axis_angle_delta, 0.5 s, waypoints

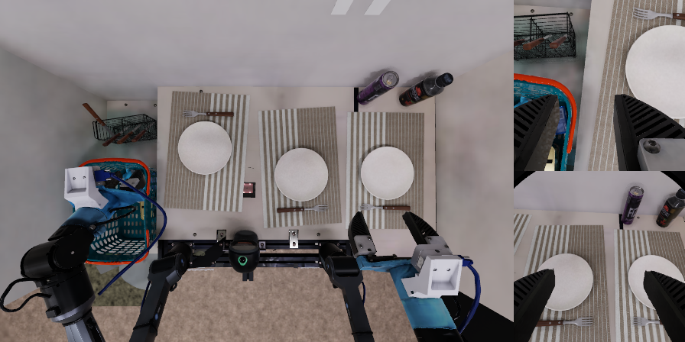R 203 -285 327, 77 -2 -64, 2 -100 4, 96. L 297 347 226, 57 5 -82, 8 -100 -1, 43. Camera 300 0 761, 2 -1 -100, 0 -100 1

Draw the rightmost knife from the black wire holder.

left position: 11.1 9.1 -13.6; rotation: -0.13 0.94 0.32 10.7; gripper: 3.8
